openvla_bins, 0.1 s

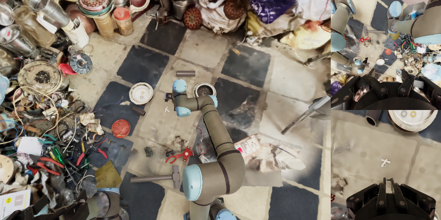R 77 -30 1137, 0 31 95, 11 -94 31, 17. L -240 208 381, -6 -18 98, -99 9 -4, 87. Camera 1151, 0 -31 -95

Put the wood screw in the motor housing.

131 126 129 128 127 126 44 128 128 128 128 128 128 253
